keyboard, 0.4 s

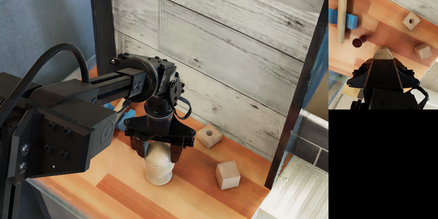R -7 602 411, 0 100 1, 98 0 -20, 41. Camera 672, 0 78 63, 100 0 0

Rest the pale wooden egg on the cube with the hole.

> d2 r26 w3 i1 e1 l1 x7
